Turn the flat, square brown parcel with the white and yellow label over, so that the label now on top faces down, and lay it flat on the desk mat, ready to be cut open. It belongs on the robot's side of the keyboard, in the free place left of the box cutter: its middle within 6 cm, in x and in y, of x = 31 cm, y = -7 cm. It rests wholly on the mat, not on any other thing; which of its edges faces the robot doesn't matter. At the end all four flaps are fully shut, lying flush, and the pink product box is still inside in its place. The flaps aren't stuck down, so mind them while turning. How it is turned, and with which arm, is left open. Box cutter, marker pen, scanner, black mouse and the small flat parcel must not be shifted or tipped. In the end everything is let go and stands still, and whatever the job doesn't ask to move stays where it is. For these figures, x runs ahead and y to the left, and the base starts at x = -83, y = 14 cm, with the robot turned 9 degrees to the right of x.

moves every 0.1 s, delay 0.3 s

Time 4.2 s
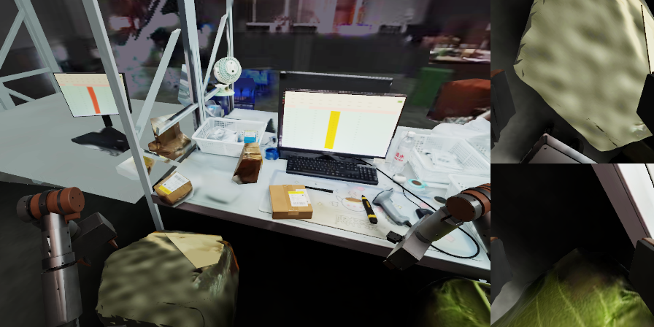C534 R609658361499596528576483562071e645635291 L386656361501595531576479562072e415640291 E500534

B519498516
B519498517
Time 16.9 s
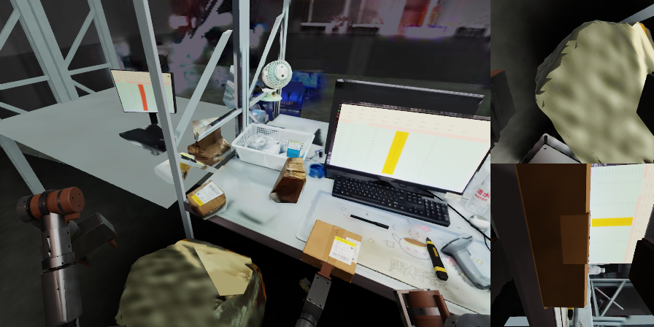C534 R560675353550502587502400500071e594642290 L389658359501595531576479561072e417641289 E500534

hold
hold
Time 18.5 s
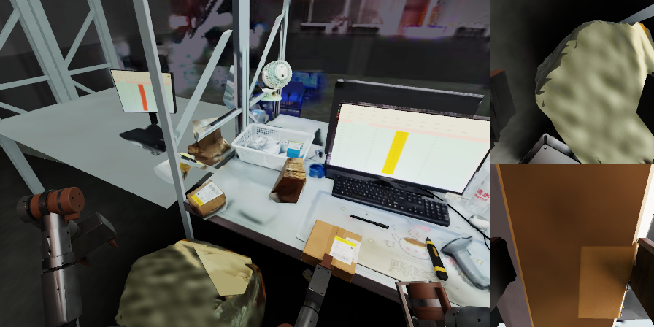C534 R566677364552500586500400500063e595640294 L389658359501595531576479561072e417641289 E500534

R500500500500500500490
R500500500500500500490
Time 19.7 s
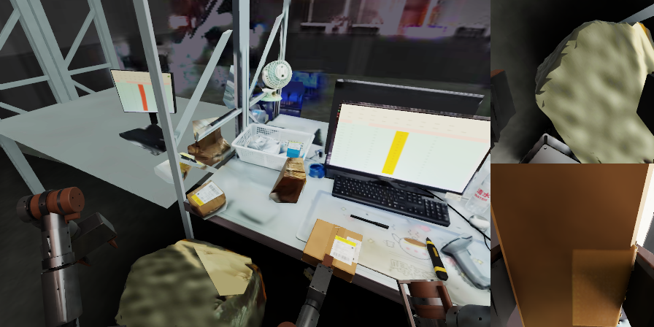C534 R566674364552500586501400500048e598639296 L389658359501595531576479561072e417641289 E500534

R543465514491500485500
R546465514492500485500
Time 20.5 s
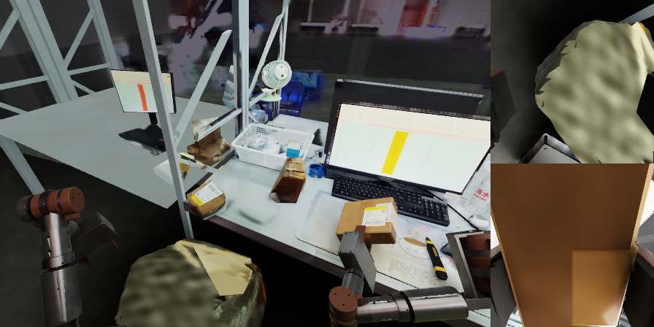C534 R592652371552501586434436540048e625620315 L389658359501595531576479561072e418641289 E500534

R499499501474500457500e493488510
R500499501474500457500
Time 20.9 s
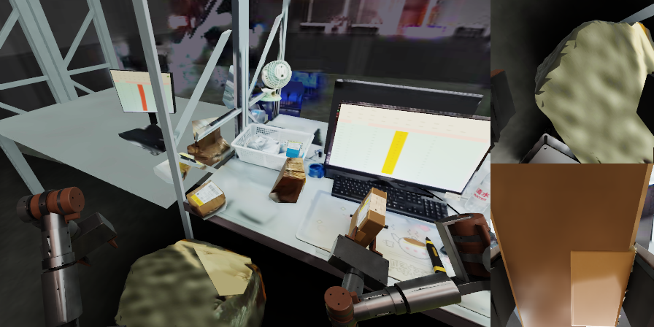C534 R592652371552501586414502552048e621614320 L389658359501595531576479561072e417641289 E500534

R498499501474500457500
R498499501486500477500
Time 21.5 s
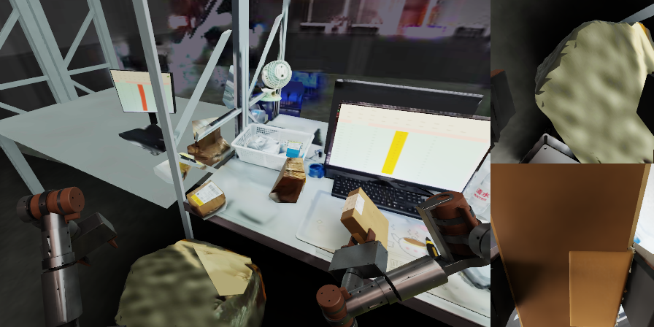C534 R592651372551501586443575533048e615606326 L389658359501595531576479561072e417641289 E500534

hold
R501501500499500499500e500501500
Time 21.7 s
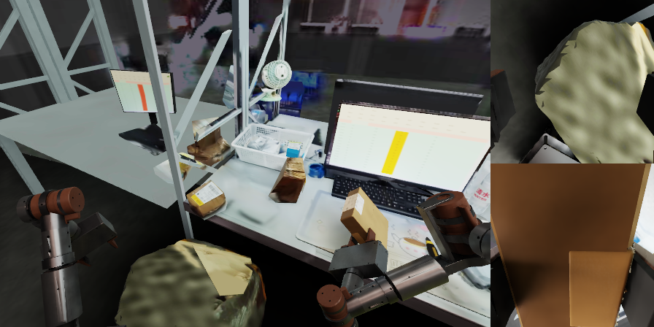C534 R592651372551501586443575533048e615606326 L389658359501595531576479561072e417641289 E500534

R503504501495500496500e505501499
R507507502490500493500e512502497
R511510501486500490500e518502496
R513512502484499488500e522501495
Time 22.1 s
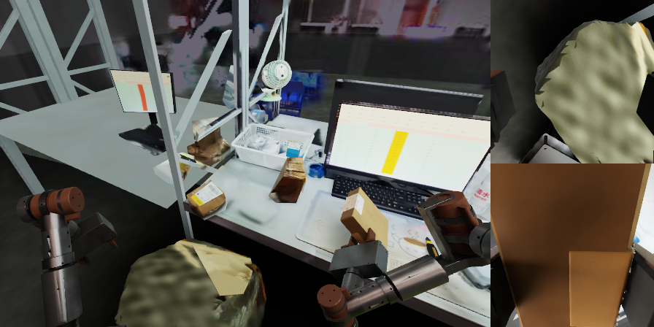C534 R593652372551503586446579529048e617606326 L389658359501595531576479561072e417641289 E500534

R514511503483497487500e524500494
R514510502482497487500e526500493
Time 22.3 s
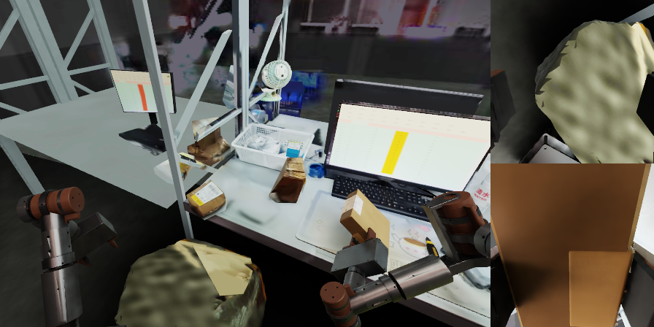C534 R594654373551507586451585522048e620606325 L389658359501595531576479561072e417641289 E500534

R514508502483496487500e527500492
R513506503485495487500e526498492
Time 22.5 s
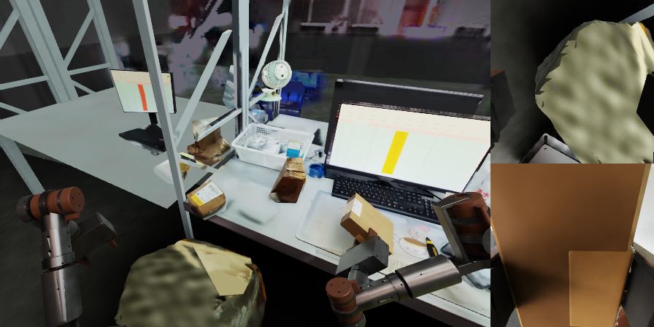C534 R597656373550513586460591509048e625606324 L389658359501595531576479561072e417641289 E500534

R512504503486495489500e522498493
R510502502489496491500e520498494
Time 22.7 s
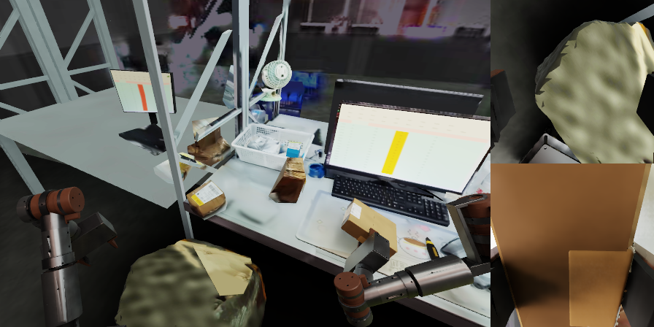C534 R600658374548521585472596492048e632606322 L389658359501595531576479561072e417641289 E500534

R508501502492497493500e514499495
R504501501495498496500e508499497
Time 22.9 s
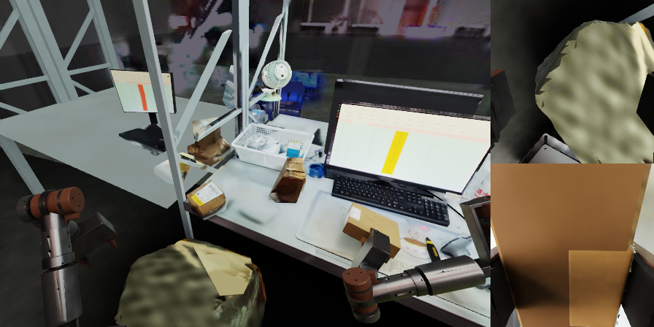C534 R602659374547525585479596483048e635606321 L389658359501595531576479561072e417641289 E500534

R502500500e503500499
hold
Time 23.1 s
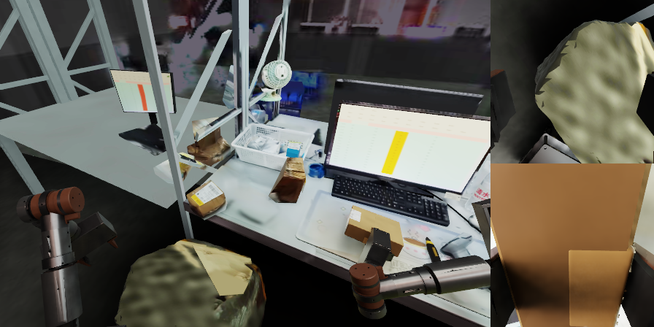C534 R603659375547527584485596477048e638605320 L389658359501595531576479561072e417641289 E500534

hold
hold
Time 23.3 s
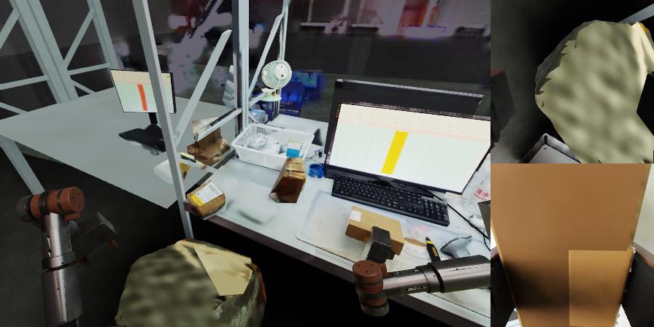C534 R604659375546528584486596476048e639605319 L389658359501595531576479561072e417641289 E500534

hold
R500505501
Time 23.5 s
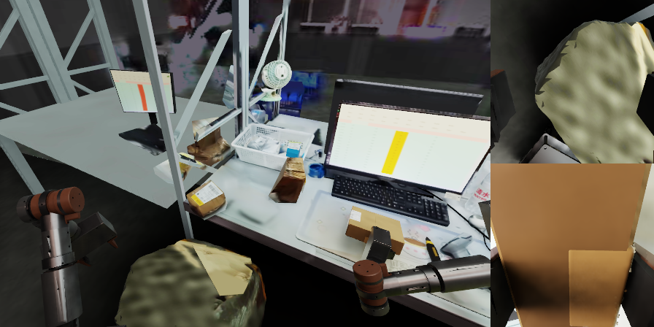C534 R604659375546528584486596476048e639605319 L389658359501595531576479561072e417641289 E500534

R500511501500499499500
R500513500
R500513500e489496507
R500512500e488494509
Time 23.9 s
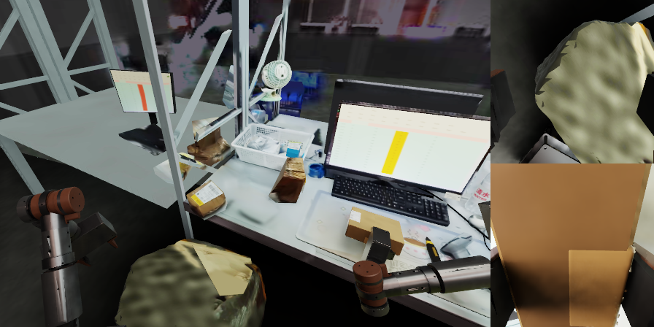C534 R604662376546528584487596476048e639607319 L389658359501595531576479561072e417641289 E500534

R498508501
R499505500500500500523
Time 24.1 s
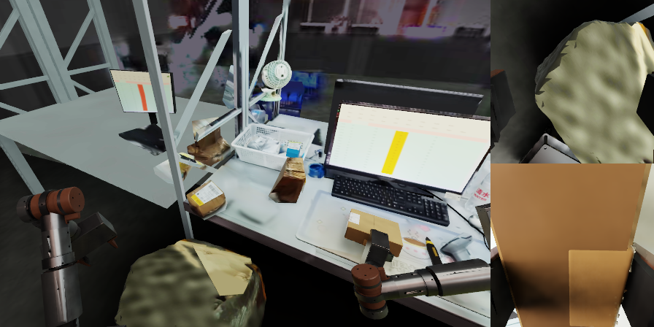C534 R604665375546529584486596475048e638606320 L389658359501595531576479561072e418641289 E500534

R500502500500500500523
R500502501494500504508e503485507
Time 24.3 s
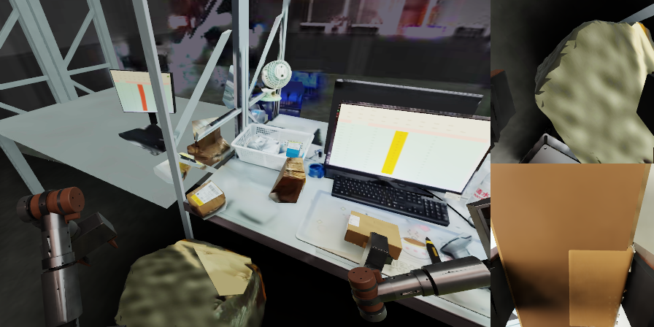C534 R604666376546527584486596476048e636606321 L389658359501595531576479561072e417641289 E500534

R501504501487500507500e511474509
R501506501486500507500
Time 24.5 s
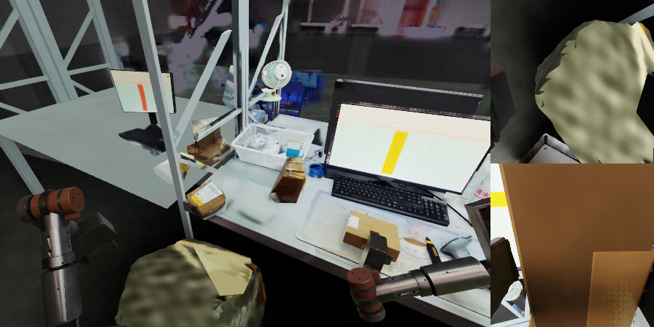C534 R604667375546530584486595473071e636604321 L389658359501595531576479561072e417641289 E500534

R500510500486501508500
R498507495492501505500
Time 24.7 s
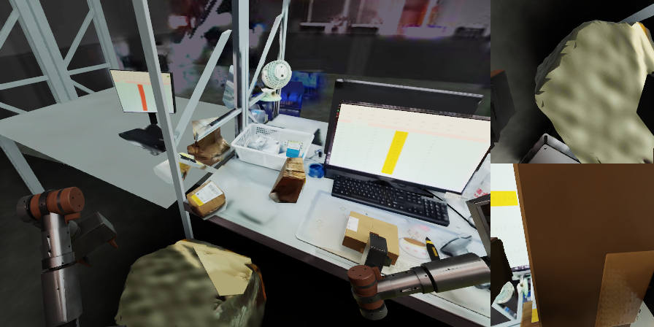C534 R604669375543541580481591463071e639600322 L388658359501595531576479561072e417641289 E500534

R496500491e494493506
R494500488e489494507
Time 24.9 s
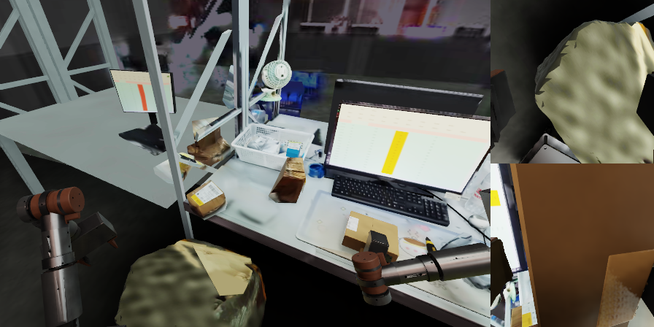C534 R603671375542550576476587456071e640598323 L389658359501595531576479561072e417641289 E500534

R493499490
R493500489
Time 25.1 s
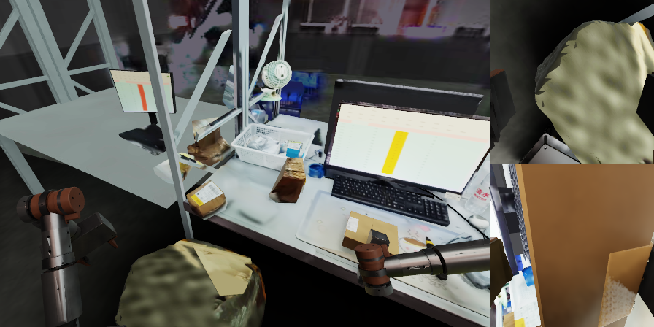C534 R603671372542552575475586455071e640596324 L389658359501595531576479561072e417641289 E500534

R493500489
R496500494
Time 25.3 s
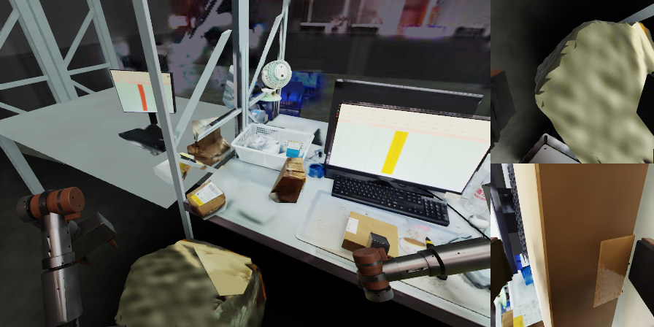C534 R602670371542551575475586455071e639596324 L389658359501595531576479561072e417641289 E500534

R495494491506499496500
R492487485512500493500e472513504
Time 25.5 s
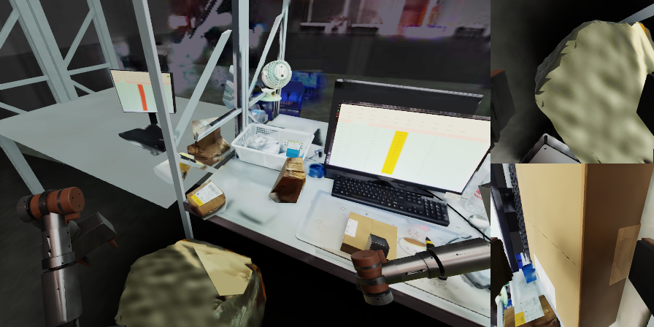C534 R600670369542551575475586455071e638596324 L389658359501595531576479561072e417641289 E500534

R487485480514500493500e466516503
R484482478515499492500
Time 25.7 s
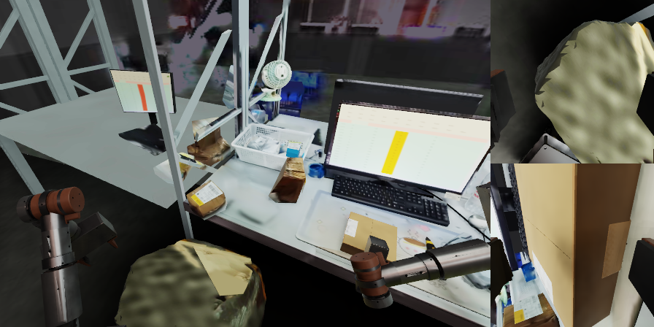C534 R600668367543546577477589459071e635598325 L389658359501595531576479561072e417641289 E500534

R490491486508499495500
R497500497
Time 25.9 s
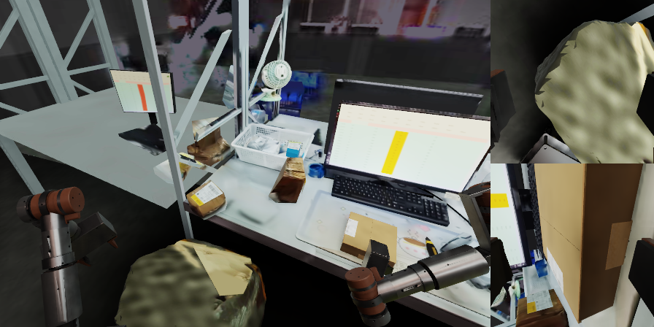C534 R597663362546532583484595472071e626603325 L389658359501595531576479561072e417641289 E500534

hold
hold
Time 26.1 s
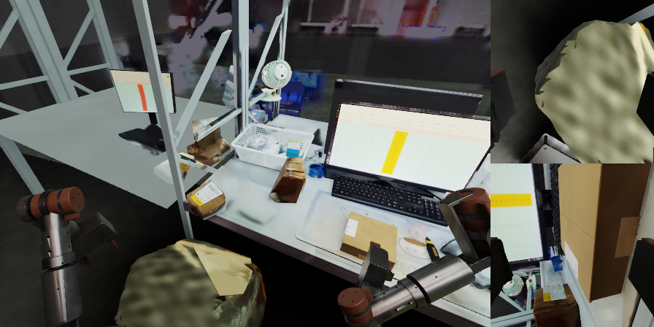C534 R595663359546528584487596476071e623605325 L388658359501595531576479561072e417641289 E500534

hold
hold
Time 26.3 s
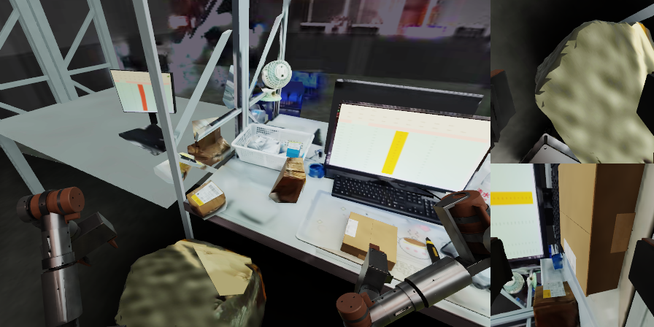C534 R595663359546527584487596476071e622605325 L389658359501595531576479561072e417641289 E500534

hold
hold
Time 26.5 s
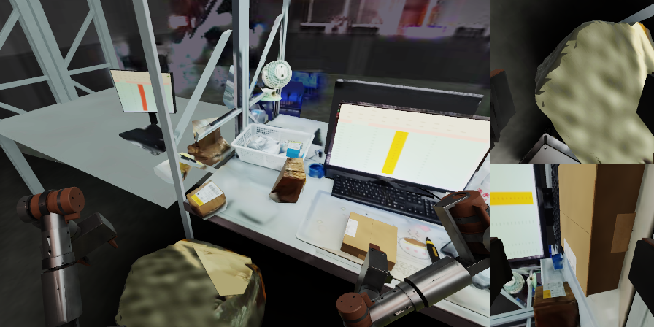C534 R595663359546527584487596476071e622605325 L389658359501595531576479561072e417641289 E500534

hold
hold
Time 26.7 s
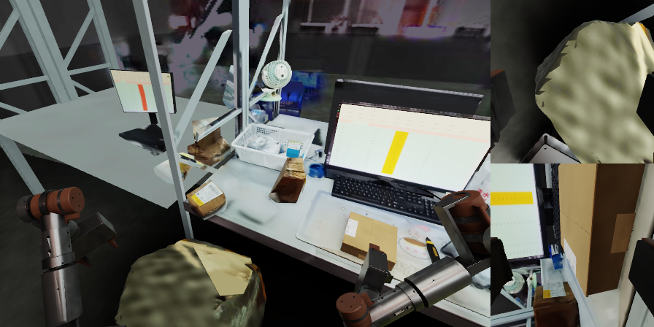C534 R595663359546527584487596476071e622605325 L389658359501595531576479561072e417641289 E500534

hold
hold
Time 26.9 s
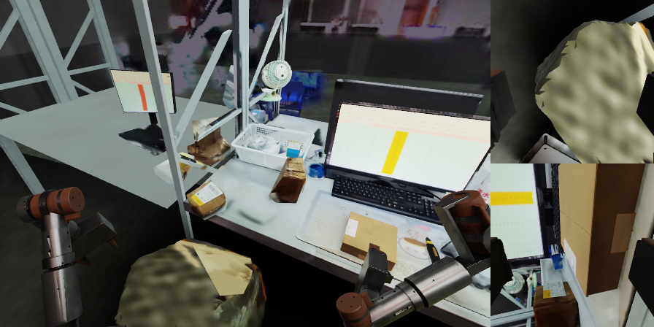C534 R595663359546527584487596476071e622605325 L389658359501595531576479561072e417641289 E500534

hold
hold
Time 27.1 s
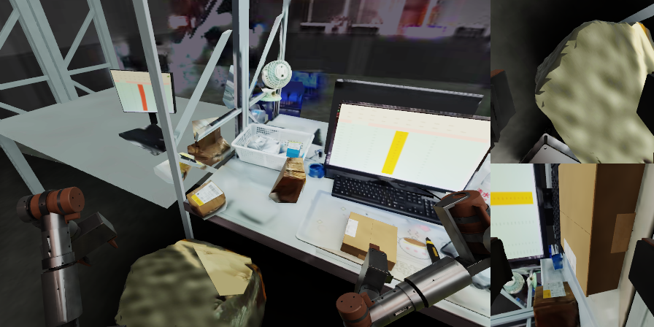C534 R595663359546527584487596476071e622605325 L389658359501595531576479561072e417641289 E500534

hold
hold
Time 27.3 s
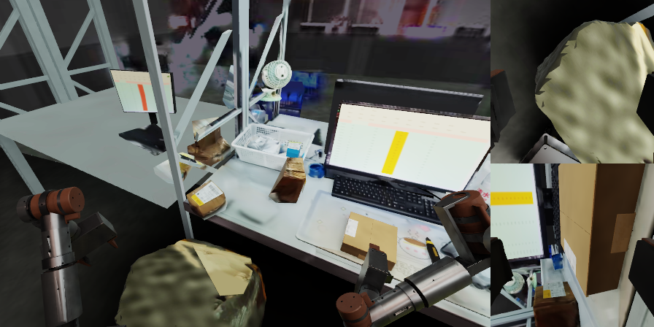C534 R595663359546527584487596476071e622605325 L389658359501595531576479561072e417641289 E500534

done
